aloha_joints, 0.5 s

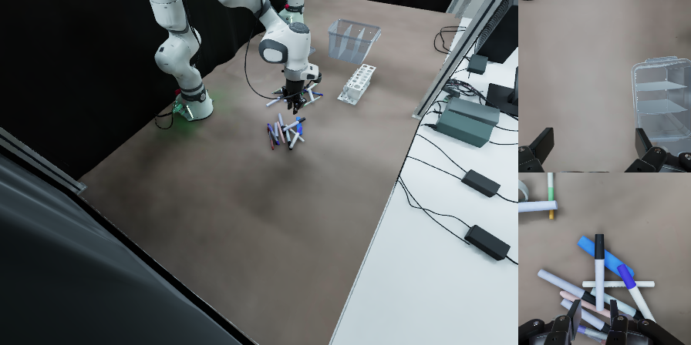R joints 13 5 2 -135 0 141 -55, 490 -395 132, -1 0 -100, 93 -36 -1, 34. L joints 5 -1 -9 -90 4 88 1, 550 524 478, -1 7 -100, -7 -99 -7, 88. Camera 854 -1146 862, -34 44 -83, 83 55 -6
[0.089, -0.015, -0.150, -1.564, 0.073, 1.543, 0.020, 1.00, 0.230, 0.095, 0.032, -2.362, -0.008, 2.459, -0.961, 0.39]

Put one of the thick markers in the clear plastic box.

[0.089, -0.015, -0.150, -1.564, 0.073, 1.543, 0.020, 1.00, 0.235, 0.266, 0.031, -2.356, -0.022, 2.626, -0.955, 0.40]
